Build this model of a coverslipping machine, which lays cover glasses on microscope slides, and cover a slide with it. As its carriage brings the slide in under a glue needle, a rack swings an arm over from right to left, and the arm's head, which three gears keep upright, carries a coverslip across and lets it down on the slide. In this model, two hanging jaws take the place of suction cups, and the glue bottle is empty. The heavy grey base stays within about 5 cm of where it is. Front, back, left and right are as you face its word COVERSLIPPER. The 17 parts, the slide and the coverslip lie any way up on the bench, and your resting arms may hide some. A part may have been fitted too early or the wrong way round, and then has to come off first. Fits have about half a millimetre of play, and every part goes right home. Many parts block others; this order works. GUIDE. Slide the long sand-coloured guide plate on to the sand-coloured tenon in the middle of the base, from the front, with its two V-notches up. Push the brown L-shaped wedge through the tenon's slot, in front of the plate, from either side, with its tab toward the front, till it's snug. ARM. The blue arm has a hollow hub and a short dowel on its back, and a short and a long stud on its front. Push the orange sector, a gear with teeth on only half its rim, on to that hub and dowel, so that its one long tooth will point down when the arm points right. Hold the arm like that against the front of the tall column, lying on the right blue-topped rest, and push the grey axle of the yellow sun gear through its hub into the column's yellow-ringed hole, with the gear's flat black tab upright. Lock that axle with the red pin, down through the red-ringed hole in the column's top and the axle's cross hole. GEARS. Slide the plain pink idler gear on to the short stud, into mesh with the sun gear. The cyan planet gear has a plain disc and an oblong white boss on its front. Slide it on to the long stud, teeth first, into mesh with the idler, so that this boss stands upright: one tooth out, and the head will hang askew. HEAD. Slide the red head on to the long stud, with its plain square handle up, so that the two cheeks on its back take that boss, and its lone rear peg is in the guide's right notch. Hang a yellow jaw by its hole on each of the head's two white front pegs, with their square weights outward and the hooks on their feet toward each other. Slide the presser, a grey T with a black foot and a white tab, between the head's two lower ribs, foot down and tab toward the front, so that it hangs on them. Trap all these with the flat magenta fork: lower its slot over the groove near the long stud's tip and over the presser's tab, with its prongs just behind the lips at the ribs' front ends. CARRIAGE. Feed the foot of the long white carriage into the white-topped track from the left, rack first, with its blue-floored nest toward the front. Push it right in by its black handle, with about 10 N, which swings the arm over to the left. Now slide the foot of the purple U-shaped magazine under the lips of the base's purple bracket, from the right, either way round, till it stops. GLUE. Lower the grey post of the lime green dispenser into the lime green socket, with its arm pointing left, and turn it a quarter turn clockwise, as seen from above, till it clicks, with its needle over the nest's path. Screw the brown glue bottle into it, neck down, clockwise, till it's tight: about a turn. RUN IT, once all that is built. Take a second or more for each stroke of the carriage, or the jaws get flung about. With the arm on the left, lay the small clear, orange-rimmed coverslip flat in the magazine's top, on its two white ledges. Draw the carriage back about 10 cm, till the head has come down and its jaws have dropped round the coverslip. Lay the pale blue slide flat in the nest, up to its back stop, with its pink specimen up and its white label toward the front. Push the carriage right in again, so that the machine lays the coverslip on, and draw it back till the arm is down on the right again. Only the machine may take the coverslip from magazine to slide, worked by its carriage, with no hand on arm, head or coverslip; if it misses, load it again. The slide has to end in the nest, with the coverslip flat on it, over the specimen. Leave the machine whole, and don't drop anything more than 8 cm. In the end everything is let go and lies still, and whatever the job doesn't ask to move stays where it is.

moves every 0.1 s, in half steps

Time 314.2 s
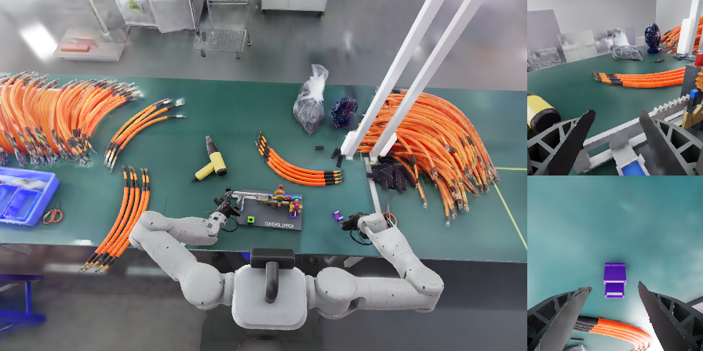C561 R608835371477587544411500454059e628733276 L473817401543527586587512452055e404734324

hold
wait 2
L506498502500502500500e500498500
L522490500504512502500e502496504
L544478497511524507500e509490509
L566468493517534511500e513486515
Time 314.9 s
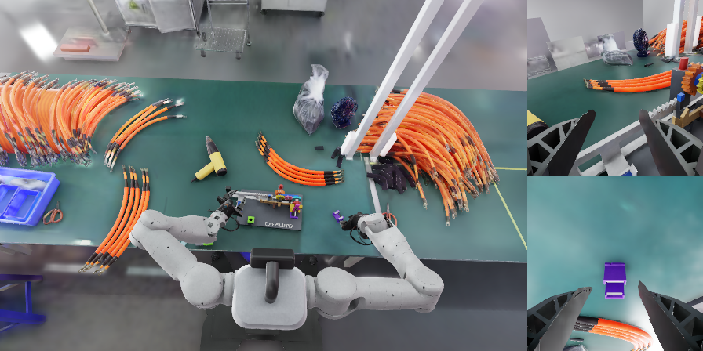C561 R608835371477587544411500454059e628733276 L480814400553524581580517443055e405733325

L583464486519544515500e517482521
L591468476523554520500e522476523
L592470466526560526500e524472524
L587482454528564532500e528468526
L576492445531568536500e532464526
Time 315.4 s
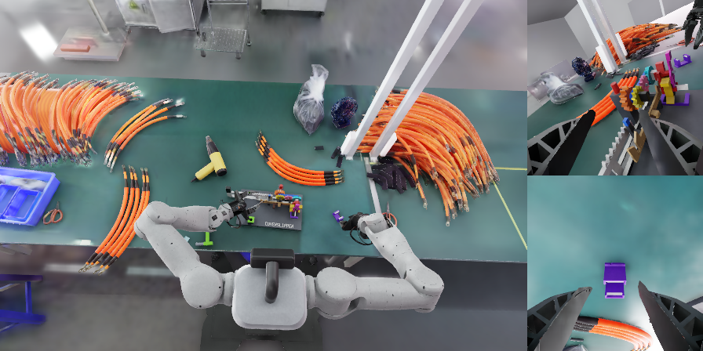C561 R608835371477587544411500454059e628733276 L503808390584525549534547418055e411726331

L554510440531570544500e534460526
L528524446534570550500e536456524
L501536456536568554500e538454521
L472546472536566560500e537452517
L445546492537562564500e539450513
